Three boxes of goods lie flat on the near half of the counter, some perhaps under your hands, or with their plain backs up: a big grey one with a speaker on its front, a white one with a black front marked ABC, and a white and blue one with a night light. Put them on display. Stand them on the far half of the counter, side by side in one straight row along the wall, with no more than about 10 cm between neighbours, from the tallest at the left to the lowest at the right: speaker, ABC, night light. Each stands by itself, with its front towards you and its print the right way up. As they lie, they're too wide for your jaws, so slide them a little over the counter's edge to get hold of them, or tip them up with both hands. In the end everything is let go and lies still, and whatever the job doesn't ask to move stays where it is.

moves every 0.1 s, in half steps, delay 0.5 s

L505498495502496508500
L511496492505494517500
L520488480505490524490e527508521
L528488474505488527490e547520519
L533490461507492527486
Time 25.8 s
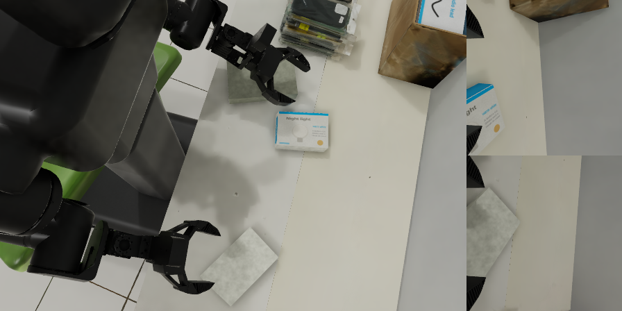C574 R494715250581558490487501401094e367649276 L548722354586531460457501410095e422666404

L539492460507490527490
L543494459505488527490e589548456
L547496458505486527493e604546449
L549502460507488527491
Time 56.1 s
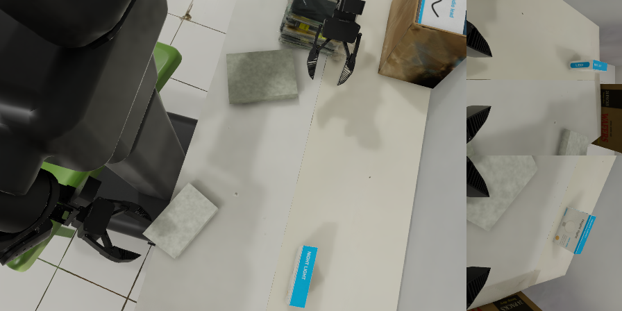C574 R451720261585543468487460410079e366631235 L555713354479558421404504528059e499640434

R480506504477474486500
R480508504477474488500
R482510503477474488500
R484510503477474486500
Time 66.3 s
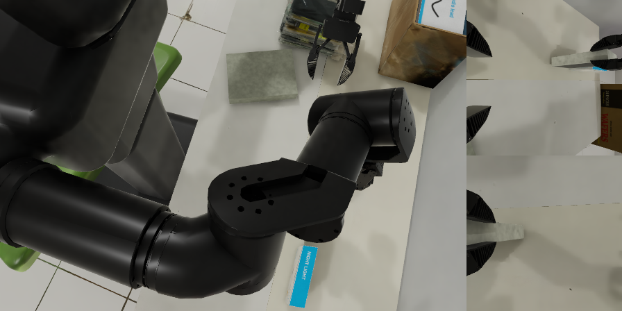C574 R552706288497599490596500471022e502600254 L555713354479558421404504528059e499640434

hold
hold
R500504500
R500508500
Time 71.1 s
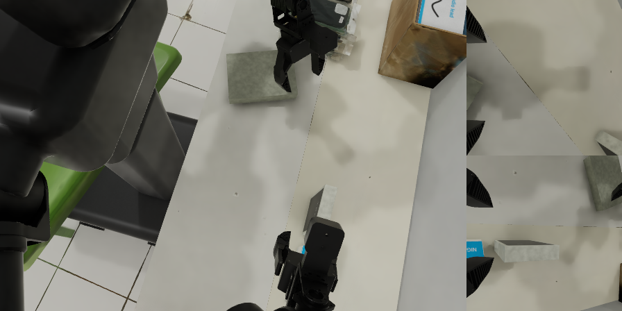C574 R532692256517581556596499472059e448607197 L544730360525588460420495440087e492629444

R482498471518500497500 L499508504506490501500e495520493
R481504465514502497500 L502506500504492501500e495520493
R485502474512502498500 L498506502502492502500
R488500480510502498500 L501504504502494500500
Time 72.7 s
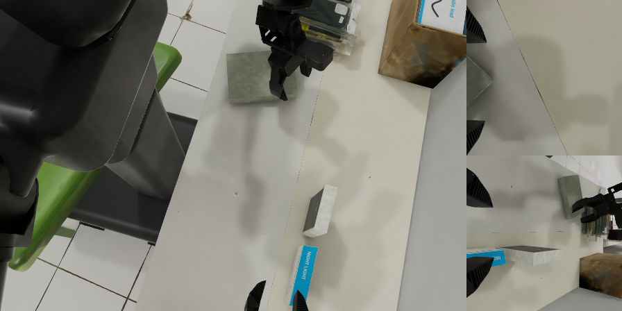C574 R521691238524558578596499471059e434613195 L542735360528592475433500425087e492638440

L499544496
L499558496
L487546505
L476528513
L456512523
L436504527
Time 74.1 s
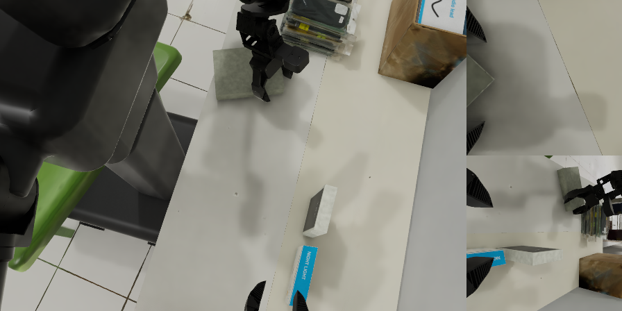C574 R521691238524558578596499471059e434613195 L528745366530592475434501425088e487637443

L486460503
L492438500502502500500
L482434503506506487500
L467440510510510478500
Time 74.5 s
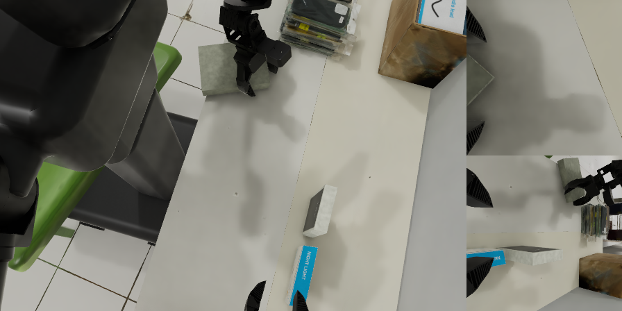C574 R521691238524558578596499471059e434613195 L520746369529592475434500425088e484632446

L436454517514512477495
L432458519515514473495
L425464521515514473494
L425468523515512475500
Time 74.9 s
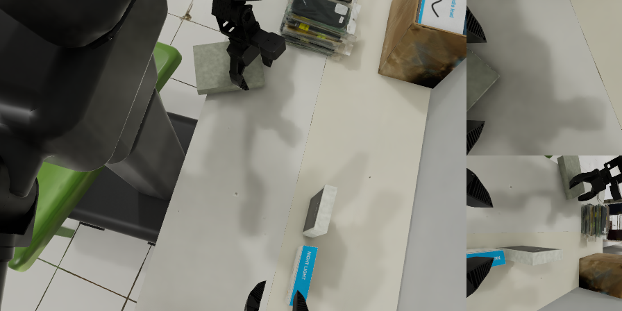C574 R521691238524558578596499471059e434613195 L517737370531592476433503425088e485625448

L447484512508508488500
L449490512508508488500
L449480520513512475500
L425486523517512474494
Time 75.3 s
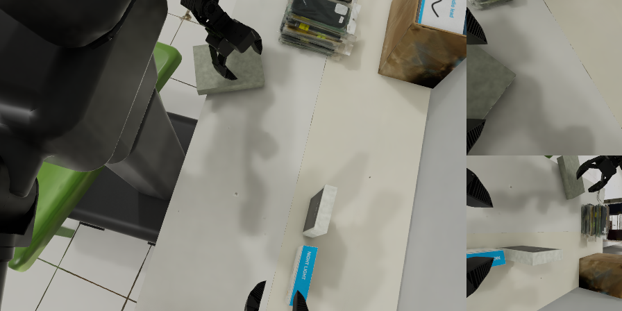C574 R521691238524558578596499471059e434613195 L507726375551584483431529434083e483619450

L427490524517512474495
L430496526515514475493
L434500527517514472495
L438506526517512472495e434538497
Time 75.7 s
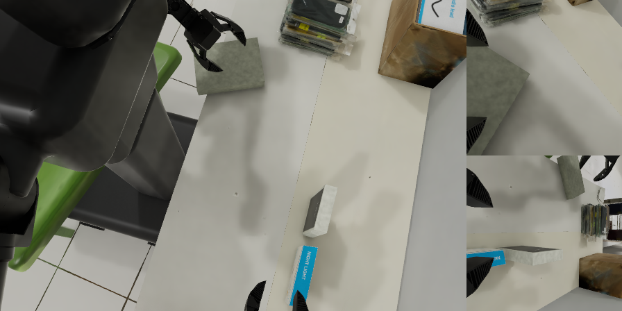C574 R521691238524558578596499471059e434613195 L498721378563576486432545442081e479621451

L441510524517512472500e429534494
L447516529519512472500
L452518524519514472500
L459522520517514470500
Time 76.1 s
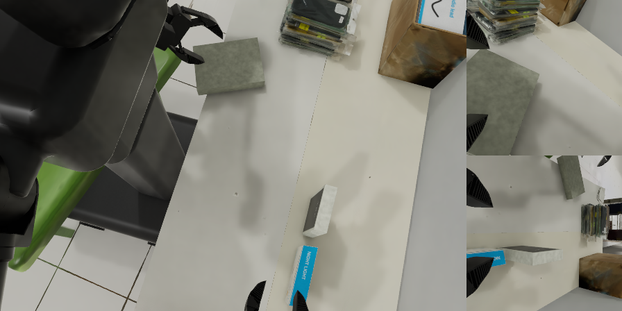C574 R521691238524558578596499471059e434613195 L487719383576564487439564453075e472628450

L461528522519512470500
L470534522519512470500
L476536521519512470500
L485542517519512470500
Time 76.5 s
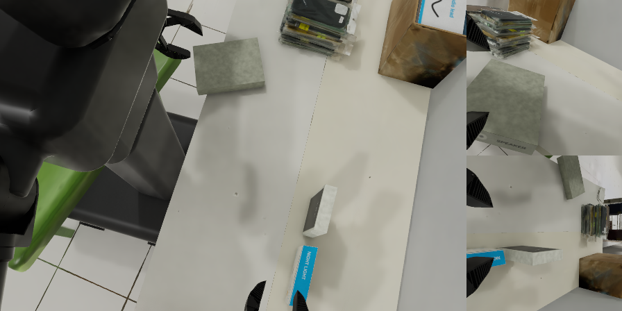C574 R521691238524558578596499471059e434613195 L476720387588544485453582468072e456636448

L489544514519510470500
L496530511513506481500
L500526512510504488500
L505526505509506484500e466522464
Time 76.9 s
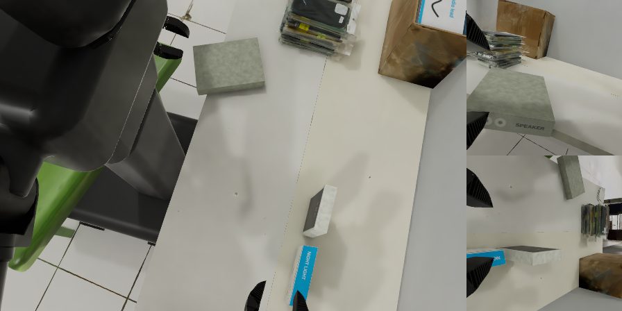C574 R521691238524558578596499471059e434613195 L470725389594528481469593480072e442641444

L507528503509506484500
L505524507508504488500
L507516505506502491500
L507514505505502493500
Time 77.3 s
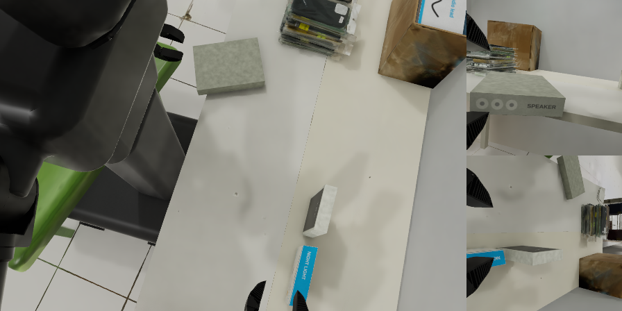C574 R521691238524558578596499471059e434613195 L468732391596513476485598491072e430648434

L509514502505502493500
L509514504504502491500
L509514502504502491500
L507510507505500495500
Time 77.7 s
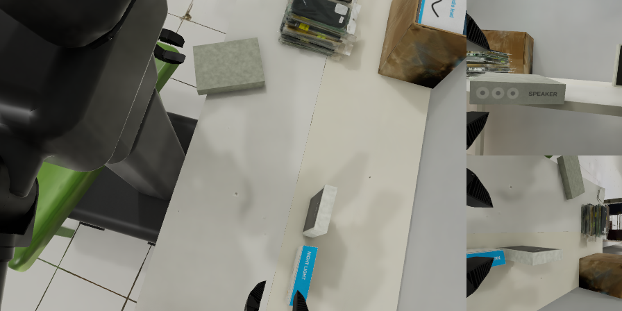C574 R521691238524558578596499471059e434613195 L468737391596505473494600496072e425652428

L507504505
L504500501e492500491
Le492500491
L501502504
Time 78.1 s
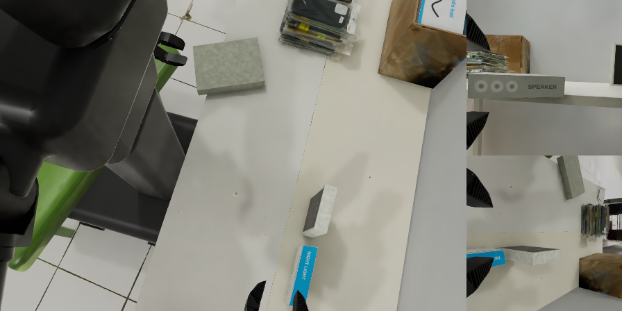C574 R521691238524558578596499471059e434613195 L468739391596501471498600498072e422654423

hold
hold
hold
hold
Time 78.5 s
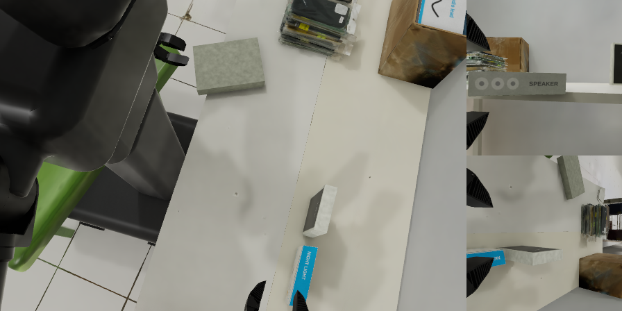C574 R521691238524558578596499471059e434613195 L469740391596500471500600500072e421656421

hold
hold
hold
L511500496500500500494
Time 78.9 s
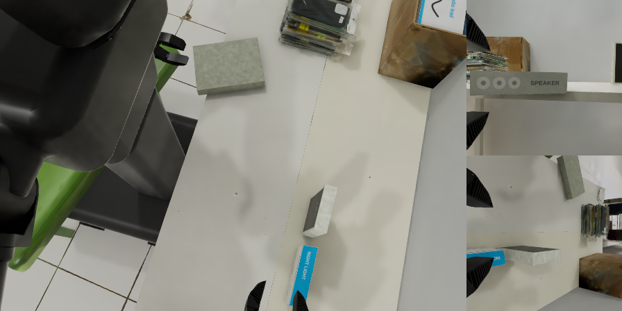C574 R521691238524558578596499471059e434613195 L469740392596500471500600500072e420655420

L521500492500500500494
L540498484500500498491
L553498479500500498494
L561496478500500498492e497502494
L561496478500500498494e495502493
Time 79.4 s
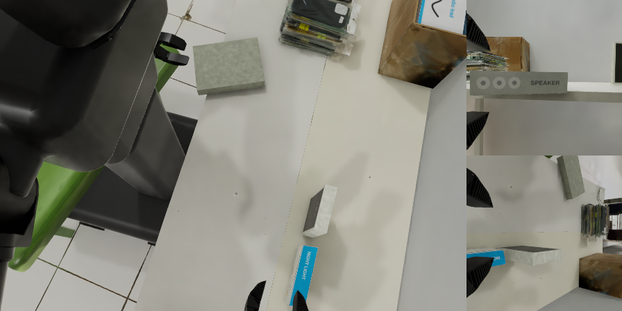C574 R521691238524558578596499471059e434613195 L470740391596501471499600500071e421656421

L546496487500498498494
L535496489
L519496494500500498460
L508496498500500498460
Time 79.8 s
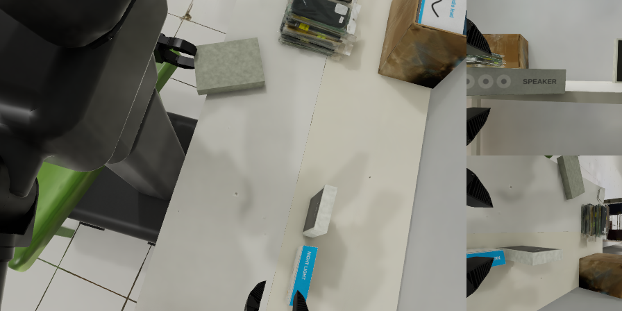C574 R521691238524558578596499471059e434613195 L479741387596501470499600500062e421656421

L502498500500500500460
L502498500500500500470
L502498500500500500473
L500498500500500500473
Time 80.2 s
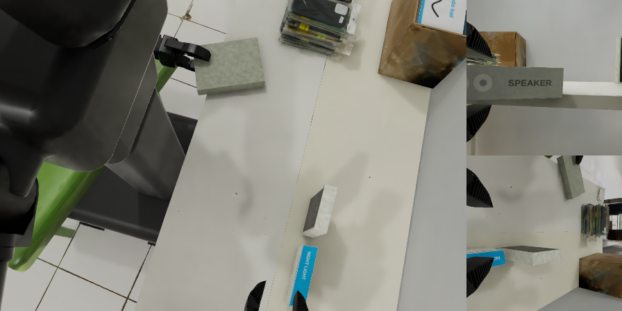C574 R521691238524558578596499471059e434613195 L486740385596500471500600500048e421656420

L500498500500500500473
L500484500
L500470500
L504446497501502504490
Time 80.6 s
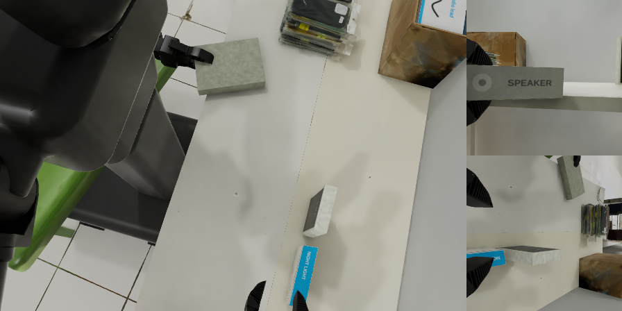C574 R521691238524558578596499471059e434613195 L486740385596500471500600500027e421656420

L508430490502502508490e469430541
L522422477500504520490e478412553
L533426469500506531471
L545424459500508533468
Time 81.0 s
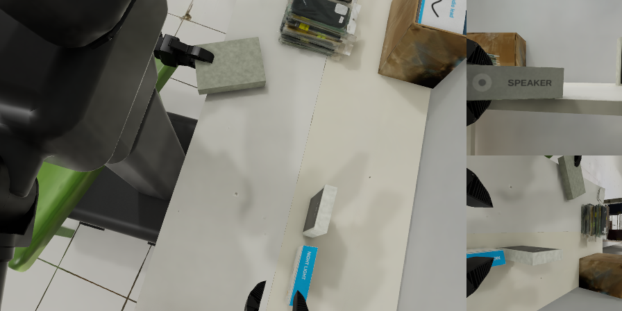C574 R521691238524558578596499471059e434613195 L486737385596500472500600500028e420652423

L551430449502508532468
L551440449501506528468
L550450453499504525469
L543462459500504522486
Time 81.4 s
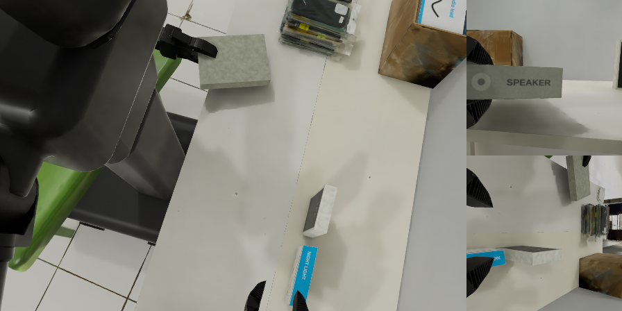C574 R521691238524558578596499471059e434613195 L489727382594513469487599502033e417641431

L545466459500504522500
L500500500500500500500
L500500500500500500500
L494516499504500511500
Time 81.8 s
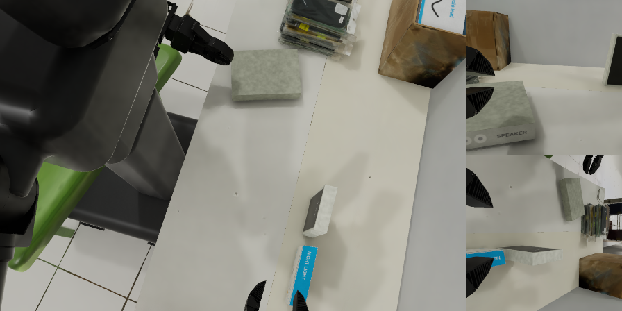C574 R521691238524558578596499471059e434613195 L500715372586537465462592505000e423628442

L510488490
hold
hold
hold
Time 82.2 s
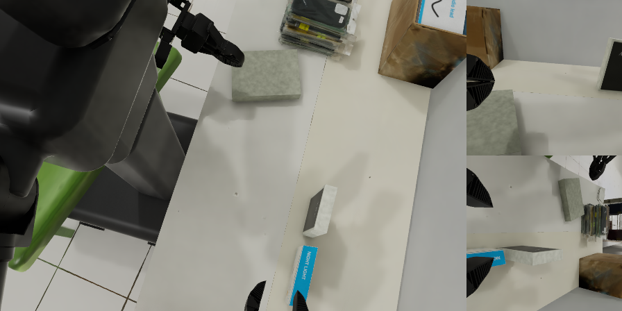C574 R521691238524558578596499471059e434613195 L504712369583542464457590506000e426626444

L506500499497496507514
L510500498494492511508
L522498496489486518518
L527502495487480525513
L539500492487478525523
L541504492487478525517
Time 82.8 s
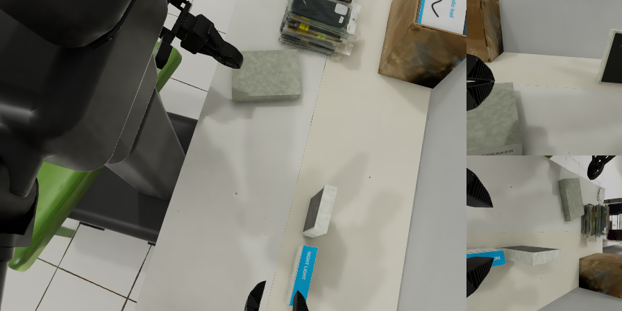C574 R521691238524558578596499471059e434613195 L505713368581547465452588506001e427627444

L549506490486478523524
L551510488486478523517
L555512487486478523525
L557514487484480523518
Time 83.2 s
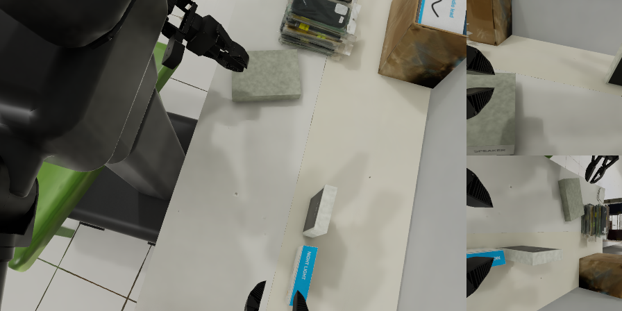C574 R521691238524558578596499471059e434613195 L508714367577557470439579494019e426629443

L558516486484480523525
L561516490486478523517e534586446
L560520486486478523522e544586442
L558524484487478525515
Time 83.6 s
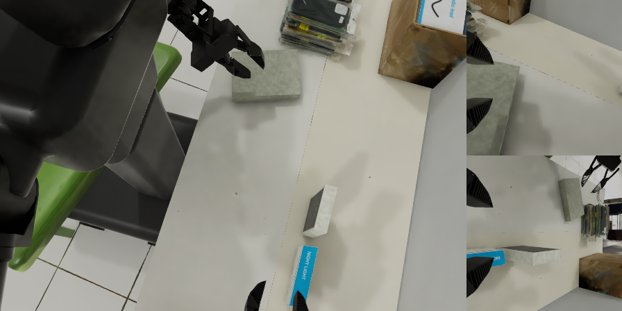C574 R521691238524558578596499471059e434613195 L517718366567570477426562475047e426641437

L557524487487478525514
L555522487486478523508
L535512493492488512500
L531512494492488512500
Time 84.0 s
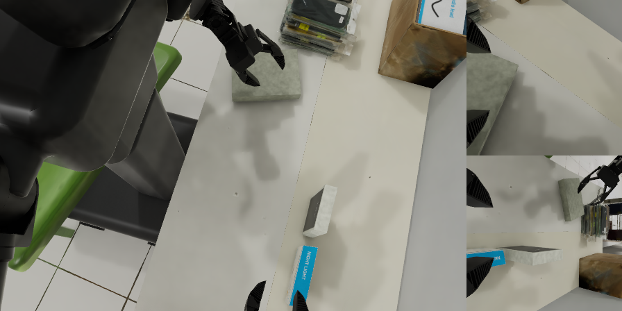C574 R521691238524558578596499471059e434613195 L526722364557579478421546460071e431655429

L525520493492486520500
L532514496493486516500
L526512495492488512500e530522468
L518514497493490514500e522518467
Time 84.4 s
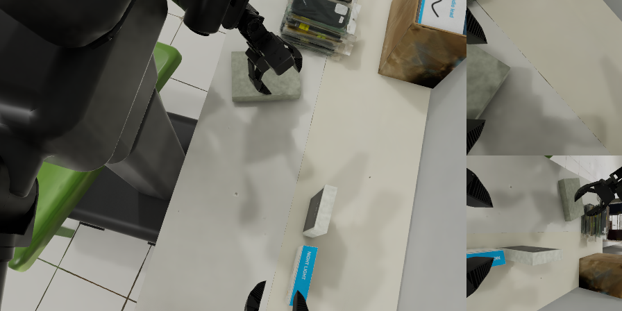C574 R521691238524558578596499471059e434613195 L535727361545586478421528445086e443668419

L516512499494490511500
L516510499496490509500
L512510500496492509500
L512508500496492509500
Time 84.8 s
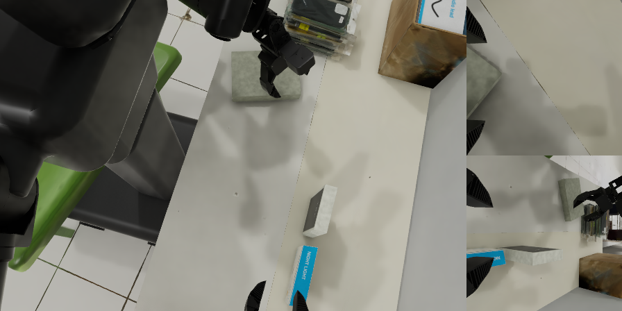C574 R521691238524558578596499471059e434613195 L539731360537590477424515437087e452672414

L512510500496492511500
L510508498496494509500
L506502499e503506485
Le494504489
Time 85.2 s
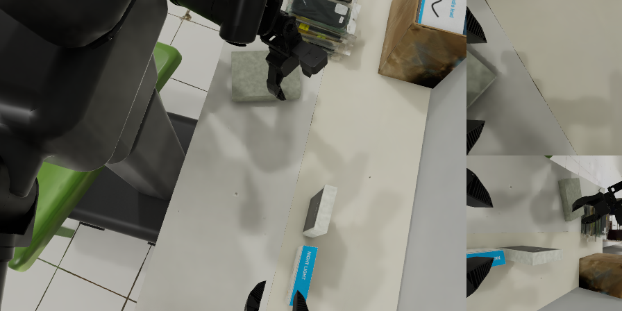C574 R521691238524558578596499471059e434613195 L542733360531592475427506432087e456675409

hold
hold
hold
hold
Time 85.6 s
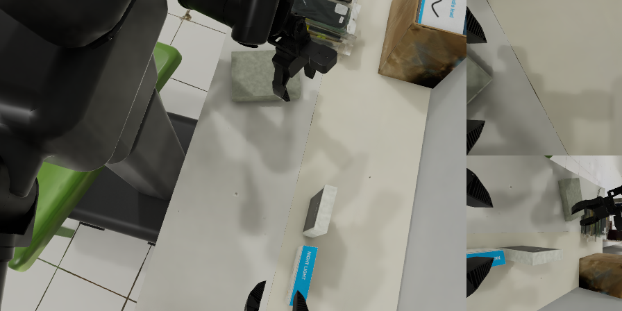C574 R521691238524558578596499471059e434613195 L544734360527593474430500429087e460676406

hold
hold
hold
hold
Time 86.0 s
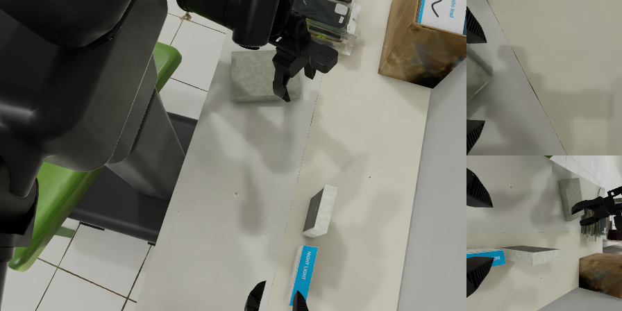C574 R521691238524558578596499471059e434613195 L544735359526593473430499429087e460677405

L500514498
L500526498
L500546500
L502558500
L487546509
L477526517
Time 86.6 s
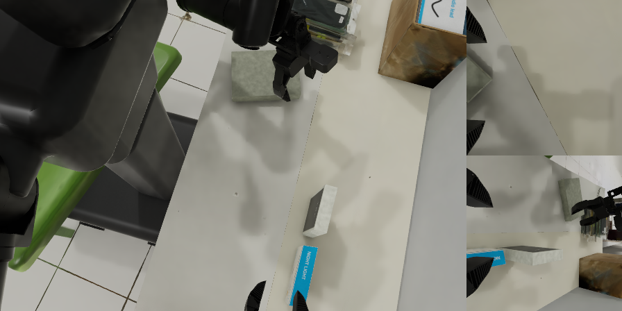C574 R521691238524558578596499471059e434613195 L544735359527593474430500429087e459677405

L456510525
L438504526
L449502520
L449502520
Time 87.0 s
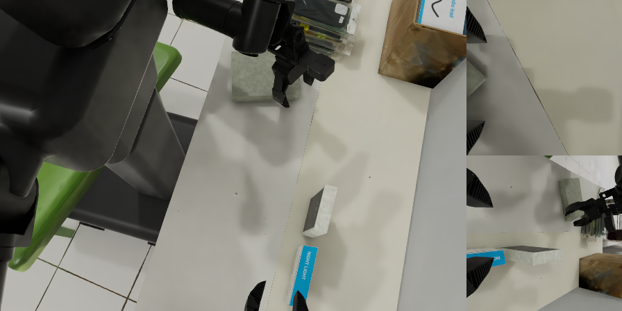C574 R521691238524558578596499471059e434613195 L543745359527593473430500429087e454677402

L441500524
L449502520
L449502522
L445500523e448468527
